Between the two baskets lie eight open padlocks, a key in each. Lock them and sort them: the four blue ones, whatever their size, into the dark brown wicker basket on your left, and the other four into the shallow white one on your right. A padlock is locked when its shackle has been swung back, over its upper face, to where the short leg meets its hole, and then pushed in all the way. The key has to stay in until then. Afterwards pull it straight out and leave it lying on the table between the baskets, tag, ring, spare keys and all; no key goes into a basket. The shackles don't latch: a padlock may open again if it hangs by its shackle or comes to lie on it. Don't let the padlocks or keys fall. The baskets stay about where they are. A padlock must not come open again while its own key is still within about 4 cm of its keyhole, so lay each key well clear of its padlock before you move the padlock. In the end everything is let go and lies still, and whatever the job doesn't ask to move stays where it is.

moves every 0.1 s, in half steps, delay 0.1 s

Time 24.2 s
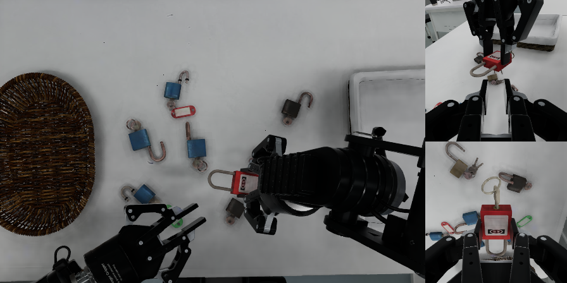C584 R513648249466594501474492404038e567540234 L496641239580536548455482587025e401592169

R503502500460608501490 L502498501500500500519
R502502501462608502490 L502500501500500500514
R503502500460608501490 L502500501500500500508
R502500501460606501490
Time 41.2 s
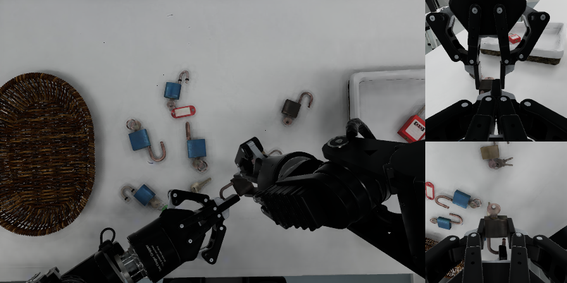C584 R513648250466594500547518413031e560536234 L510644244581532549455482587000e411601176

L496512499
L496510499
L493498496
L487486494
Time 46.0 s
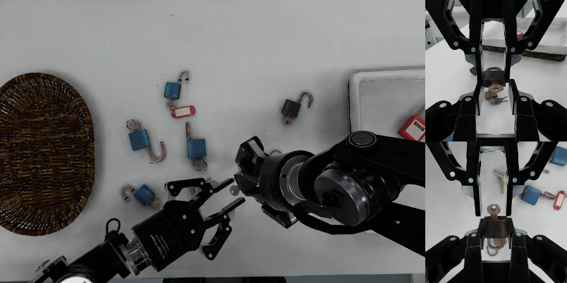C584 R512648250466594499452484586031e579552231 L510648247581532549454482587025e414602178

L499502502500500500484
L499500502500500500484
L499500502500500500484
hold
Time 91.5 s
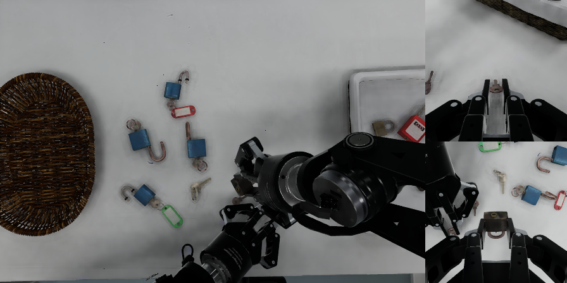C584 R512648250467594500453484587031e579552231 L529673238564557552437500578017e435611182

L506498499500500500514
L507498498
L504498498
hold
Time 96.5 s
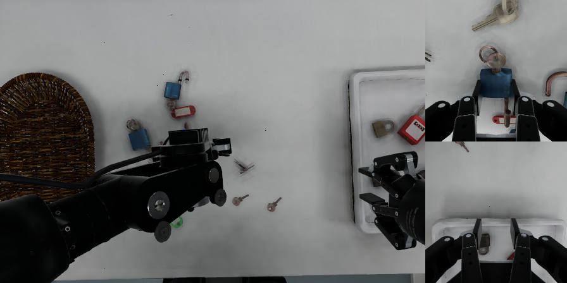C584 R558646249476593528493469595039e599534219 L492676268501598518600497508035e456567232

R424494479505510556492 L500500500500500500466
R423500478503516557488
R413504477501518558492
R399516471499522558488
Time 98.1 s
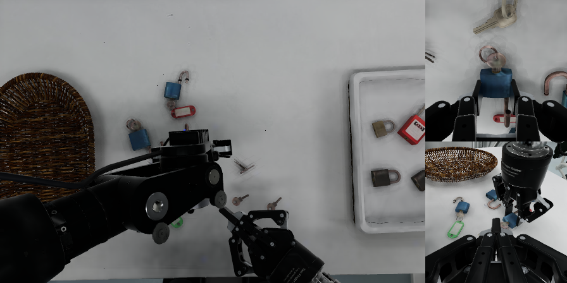C584 R504650239427535559558484580000e593588205 L492673267501598518600497507035e455565233

Re515512469 L498446506499572502490
Re517514460 L492452504499584502490
R508506496 L493456502500586500490
L490462497501586498490
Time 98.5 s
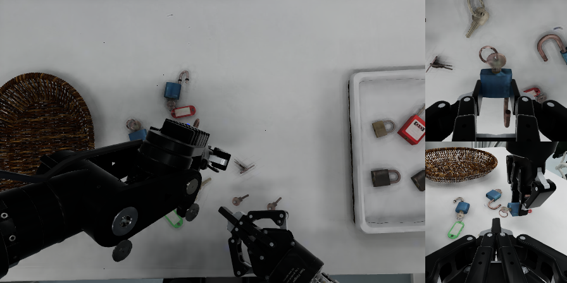C584 R504650238428535559558484580000e594589201 L493663266510599513589497455035e450553235

R500498503 L491466495503586497490
Re514514457 L489470488505584497490e463472498
Re515516453 L490472484508584494490e466474498
R519488508 L491478480509584489490
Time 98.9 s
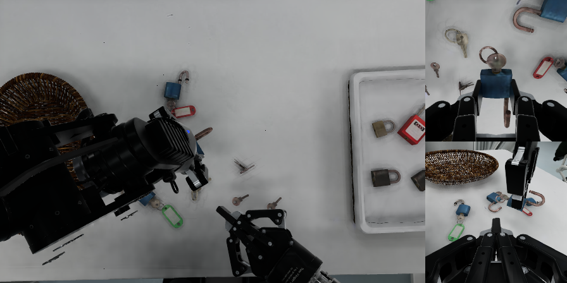C584 R503649239427534559557484580000e596589199 L492657263519598506542498409035e445545236

R522464523 L488480480510584490490
R525444542 L489482473512584489490
R525436552e539468488 L490482471514584486490
R499462551e512494489 L488482467516580487490
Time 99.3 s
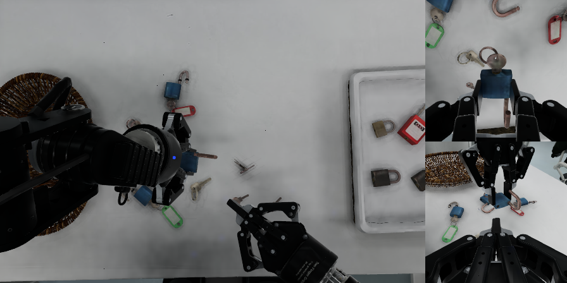C584 R507642243427535559558485580000e600586199 L490653257529596498477506403035e442541235

R480500540 L488482467517574486490
R478506521 L494488482508540491490
R490496510 L497494497501508498490
R499496504 L500496503
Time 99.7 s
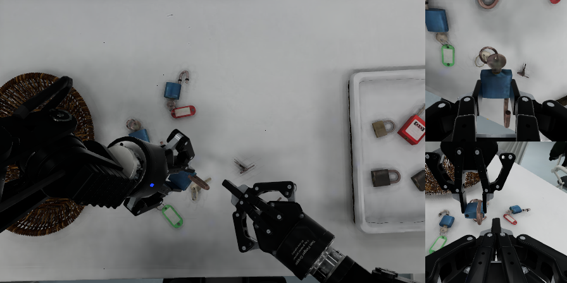C584 R505641249428535559558484580000e599585200 L488651252534594493441516421035e440538234

R501496506
R501496506
R502496504
hold
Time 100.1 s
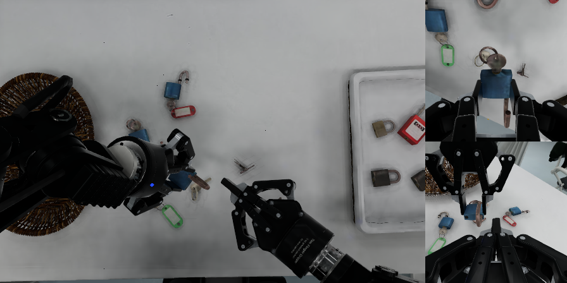C584 R505640250427535559558484580000e599586199 L488651252534594493440516421035e440538234

hold
hold
hold
hold
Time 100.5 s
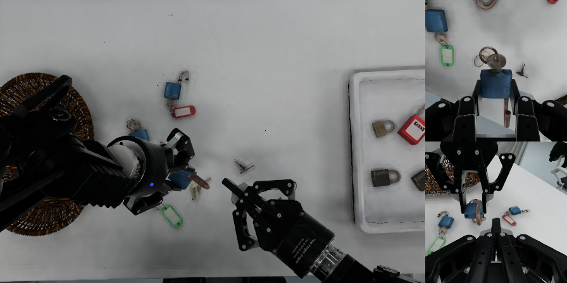C584 R505640250427535559558484580000e599586199 L488650252534594493440516421035e440538234

R473506520
R449510541
R453500529
R474496507
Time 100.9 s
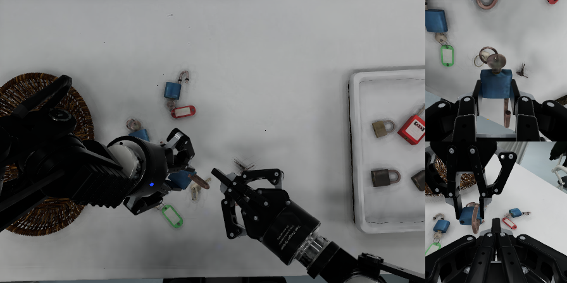C584 R501642254428536559558484580000e596588201 L488650252534594493441516421035e440538234

R479502485
R473502473
R469506462
R471508463e486526473
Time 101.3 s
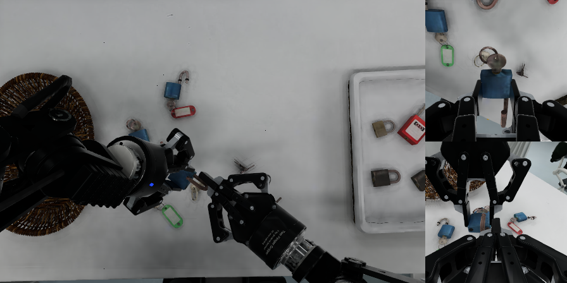C584 R496642253428535560558483580000e592591201 L488650252534594493441516421035e440538234

R472516464e483530468
R475522464
R488522480
R496518492
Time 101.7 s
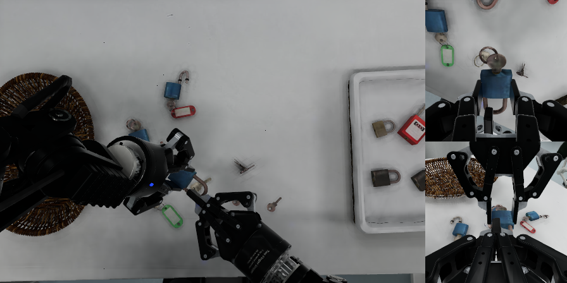C584 R491645245427535559558483580000e589596196 L488650252534594493441516421035e440538234

R501510498
R503508497e499506489
R508498494e508502484
R515488491
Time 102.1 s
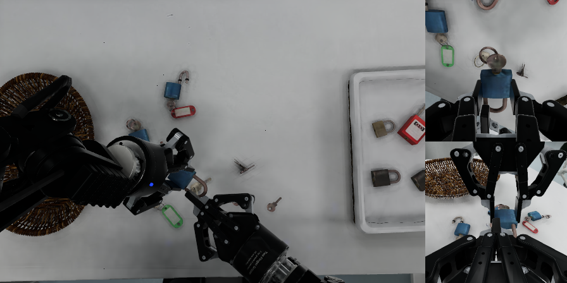C584 R491646245427534559558483580000e589596195 L488650252534594493441516421035e440538234

R530486491
R543490494
R538510498
R526524500e508502481
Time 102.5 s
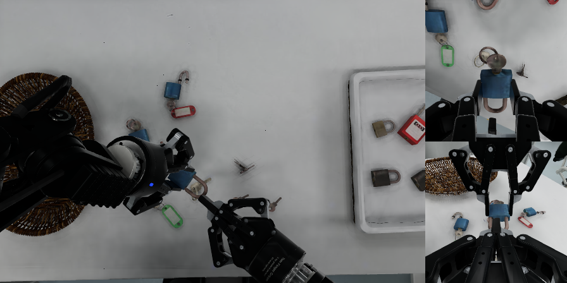C584 R497644244427535559558484580000e594594193 L488650252534594493441516421035e440538234

R505522507e493510486
R490514512
R479506513
R481506513
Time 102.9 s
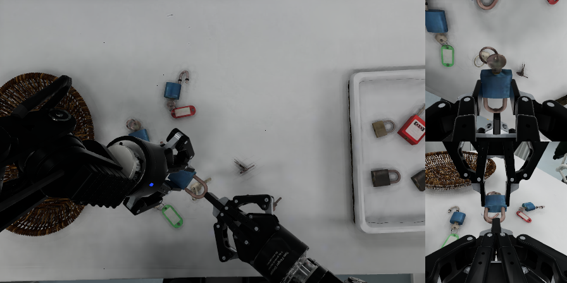C584 R498648245428535559558484580000e593596191 L488650252534594493441516421035e440538234

R490504510
R493502505
R509500492 L504500498
R524498481 L504500498
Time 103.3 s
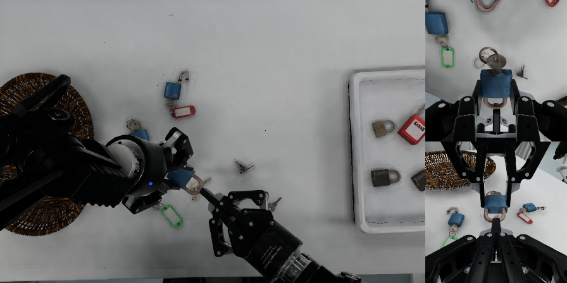C584 R496649246428535559558484580000e592596191 L488650252534594493441516421035e440538234

R536494472
R538490469
R522492482
R508500494
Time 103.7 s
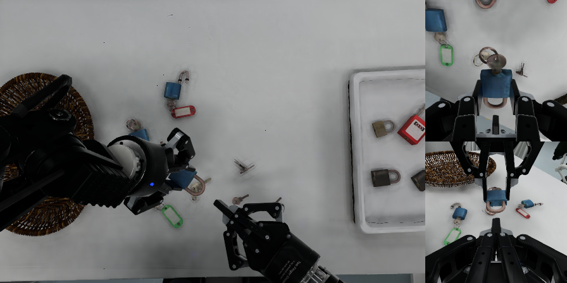C584 R502647242427535559558483580000e596594189 L489650252535594493441516421035e440538234

R500498500
hold
R496492502497500497514 L499500502489466501490
R492484504494500495512 L500500500476432504490
R491476508495500493520 L498500496466410506490
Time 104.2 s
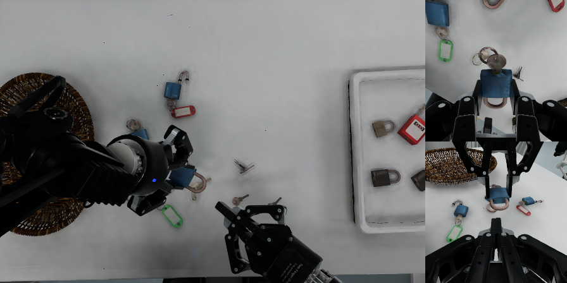C584 R502647241428538558557484580006e598593189 L489650253535594494456511411035e439538234

R491476508495500491513 L497500497462396505490
R491476508494500492519 L497500497461394507490
R491476508495500493513 L497500497461394507490
R495484506500500497519 L498498499462394508490
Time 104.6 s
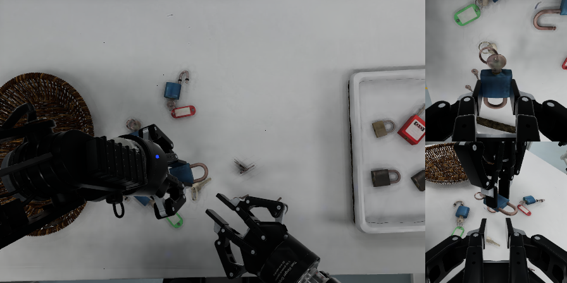C584 R501643241431545556556485581030e598591191 L489650253534594495532483407035e434540233

R496492505502500501513e499504492 L497500497462394508490
R500498503500500500507e499506489 L500500500465400505490
L495502496476436504490
L496502499475432505490
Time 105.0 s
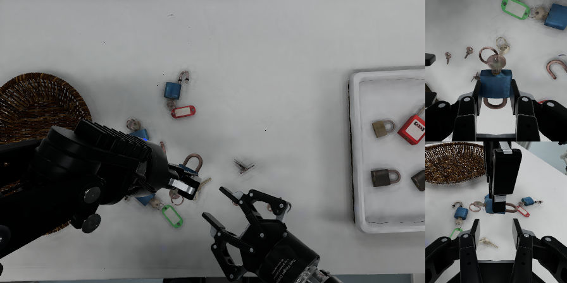C584 R500642242431546556556484581046e598592191 L489650253534594495583468455035e431542233

L499498504468408507490
L500500503478440505490
L500500500478436505490
L500500500469410506490
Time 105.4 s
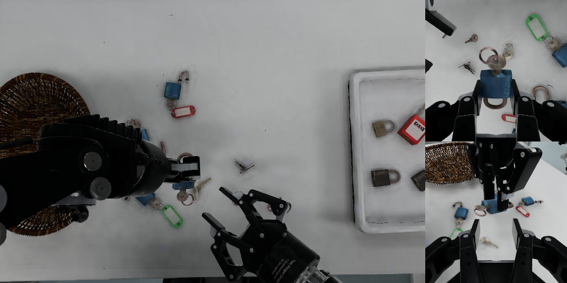C584 R500642242431546556556485581046e598592191 L488651253533594494594468515035e431544233

L500500500466408506490
R487508510 L499502502472424506490
R472516521 L500502500478436505490
R470518527 L498500499487466503490
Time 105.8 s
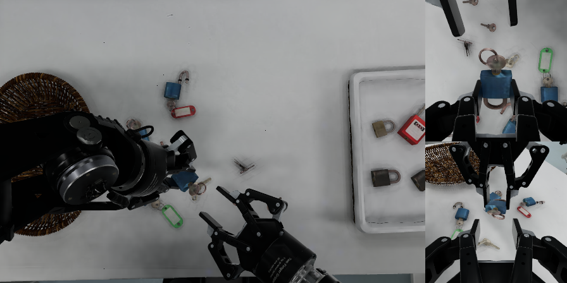C584 R498643243431546556556485581046e597593191 L488651253533594494566482573035e431546233

R471516526 L498500499497494500490
R477514522 Le513484503
R480510518 Le517480504
R491506511500500500460 L502496504
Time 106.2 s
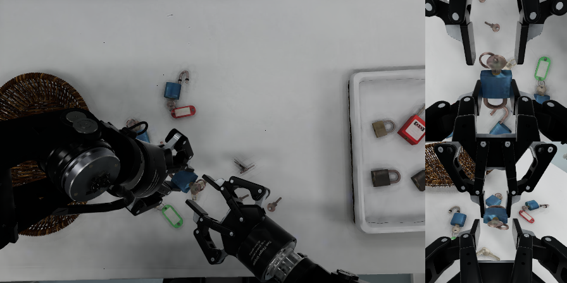C584 R494646247431546556556485582046e591596194 L488651252533594494559485580035e431546233

R498500506500500500460 L503498503
R500500503500500500467
R498500499500500500475
R497500500502500501475
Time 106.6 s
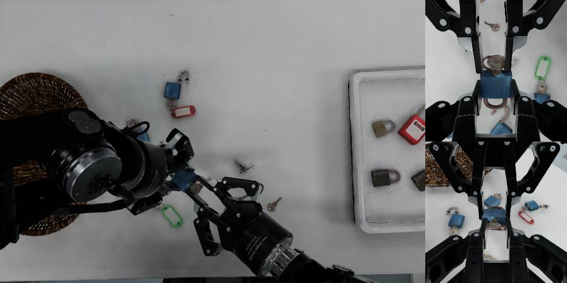C584 R493647249431546556556485581026e590596195 L488651252532594494560485579035e432545234

R497498500502500501475
hold
hold
hold
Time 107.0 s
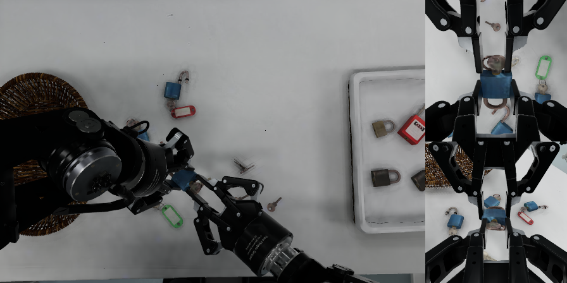C584 R493647249431546557556484581026e590596195 L488651253532594494559485579035e432545234

hold
R502496494
R506494492
R514488486
R518486481
R528486482
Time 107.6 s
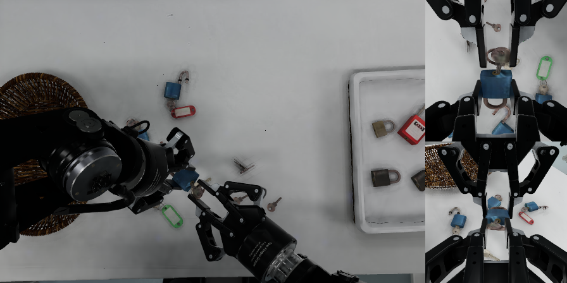C584 R494645246431545556556485581025e592595194 L488651253533594494559484579035e433545234

R534486481
R547520515495502496490
R557550550490504497490
R539566579491506495490
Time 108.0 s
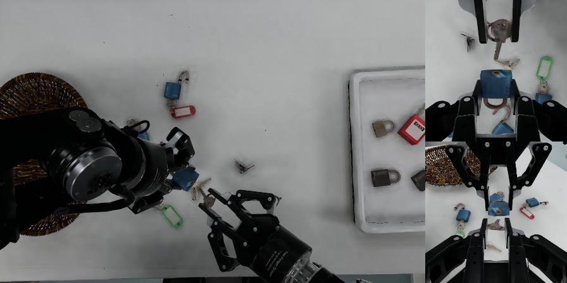C584 R499645245430546554556488582025e595593193 L488651253533594494559484579035e433545234

R508570584488506495490
R465562574487506497490
R438554566488506498490
R440554544489504501490
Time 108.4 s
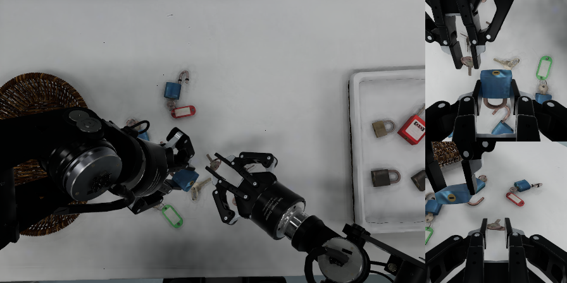C584 R500658259433552552558493581025e588595199 L488651253533594494559484579035e433545234

R458556533492502501490
R479552522494502498490
R489544517496504499490
R498526509498502499517
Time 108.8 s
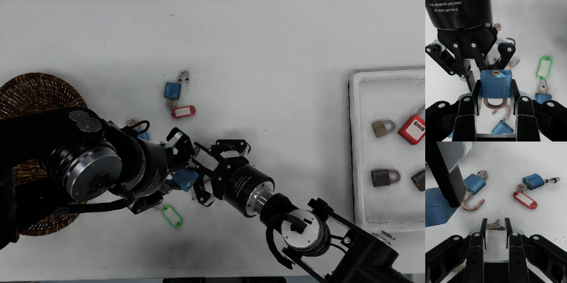C584 R490670265433556549559500581025e571599203 L488651253533594494559484579035e433545234

R503508505498502499517
R508502506501502498514
R508502506
R508502506
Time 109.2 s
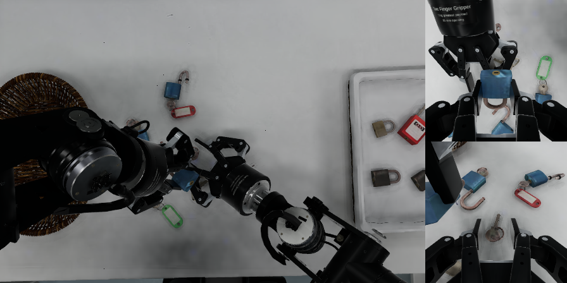C584 R489672265433556549559500580040e568600203 L488651253533594494559484579035e433545234

R509504505
R509504505
R506502505
R503500503
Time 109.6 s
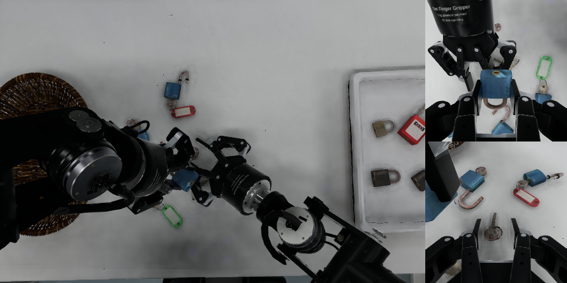C584 R489672266434556550560500580040e568600203 L488651253533594494559484579035e433545234

hold
hold
hold
hold
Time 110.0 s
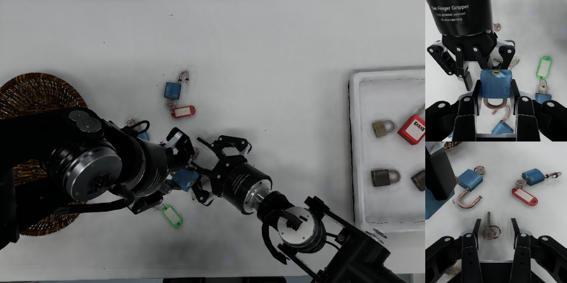C584 R490672266434556550560499580040e568600203 L488651253533594494559484579035e433545234

hold
hold
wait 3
R505478497503500503500 L468500507502500504490
R511456493507500504500 L439500514502500507490
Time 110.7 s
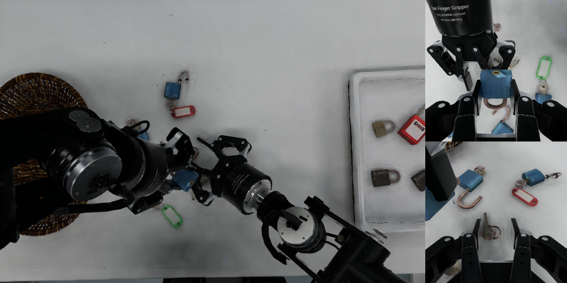C584 R490671266434555550560499580040e570600203 L487651253532594494560485579035e432544233

R526444478516502503493 L406498526505500509490
R536438462522502505493 L390496534510500513490
R549444437523502506479 L378496535509498518490e469470485
R560448427526504506482 L378496535509500518490e476472485
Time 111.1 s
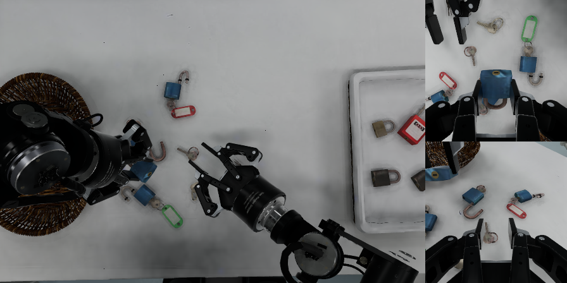C584 R494658261433545558561490578031e582598198 L467651257524597498562487578035e425541231

R553464432519502505472 L379494540512500520490
R543476445512502502481 L379494537512500520490
R523490469506502499493 L380496536512500520490
R507502485 L377496536512498520490
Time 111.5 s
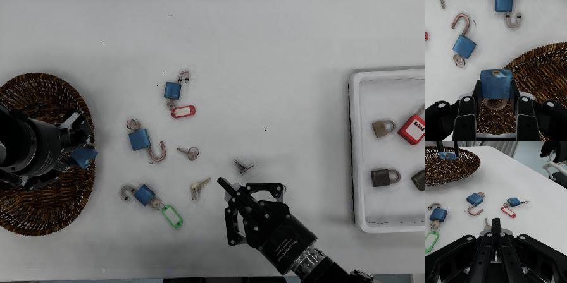C584 R504650250433535565563481575000e593596189 L442651264509600505565491576035e420537228

R501502496 L378502535510500519490
R501502496 L377508533509500518490
R498502496 L402538525507498516490
R498502496 L424566520506498515490
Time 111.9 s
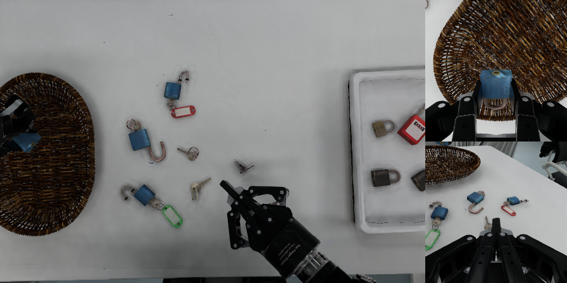C584 R504650249433534566563481575000e594596189 L417653271495599512566494575035e417539227

R498500496 L462580505502502510490
L487580497
L500566497
Re499504489 L501552498
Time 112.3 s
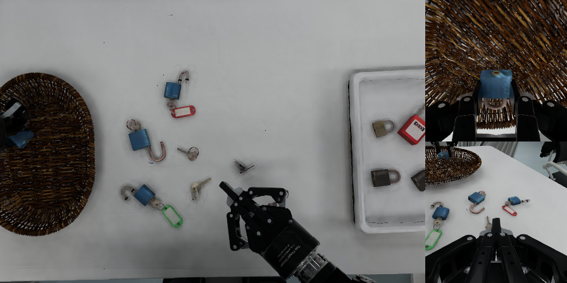C584 R504650249433534565563481575000e594596188 L409665274489598515566496575035e418551229

Re499504489 L503528500500500500514
L504510498500500500514
L503500503500500500511
L503500503
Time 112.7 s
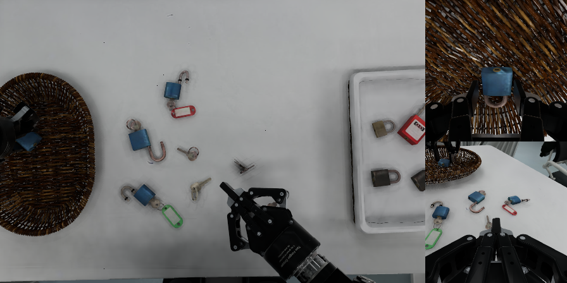C584 R504650249433535565563481575000e594596187 L409672273488598514566497575046e420557229

L504500501
L504500501
hold
hold
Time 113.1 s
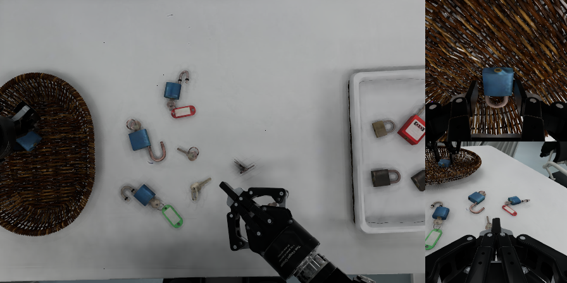C584 R504650249433535565563481575000e594596187 L409672274488598514566497575047e420556229

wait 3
L501474498
L503448497
L504418498
L512402492
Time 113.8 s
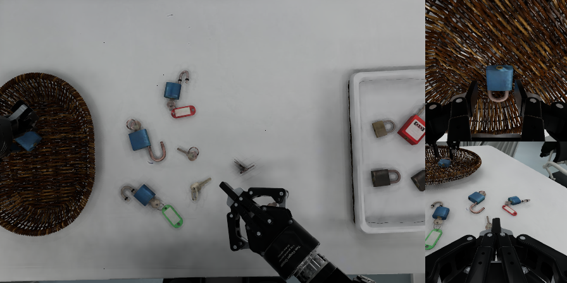C584 R504650249433535565563481575000e594596187 L411667273489598514567497575047e419552229

L553426476498500499500
L590456460
L611484447495502496500
L615498445495504496500
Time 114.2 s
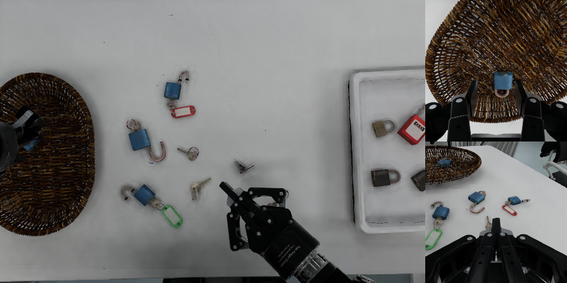C584 R504650249433535565563481575000e594596187 L424653265489599512566498575047e419538228

L614506443494504498500
L614508441494504498500
L612514442496504499500
L612522442496506499500
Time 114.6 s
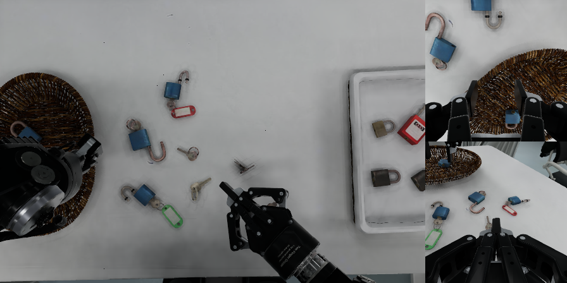C584 R504650249433535565563481575000e594596187 L447654254491599509566499575047e428538231

L596540447494506498500
L578552453496504499500
L541556472e548546511
L516556487e530544504
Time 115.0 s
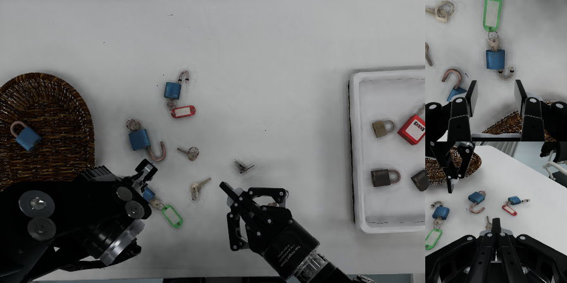C584 R504650249433535565563481575000e594596187 L465662245492599507568500574047e439546235

L500534497
L498512496
hold
hold
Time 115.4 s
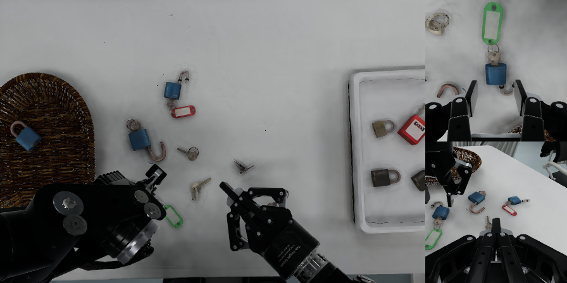C584 R504650249433535565563481575000e594596187 L466667244492599506568501573047e443551235

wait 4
L499518502
L497536500
L498538496
L501532496
L503522497
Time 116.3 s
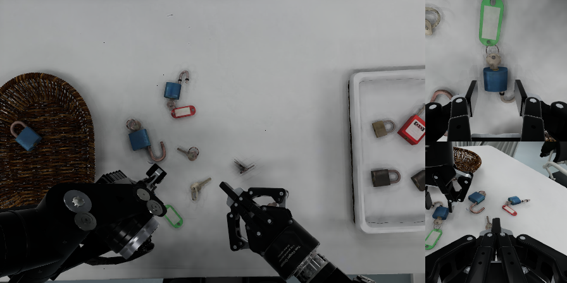C584 R504650249433535565563481575000e594596187 L466673245492599507568501573047e443555235

L503514497
L501506498498500499460e491512498
L500502500498500499460e488508498
L498502499500498500466
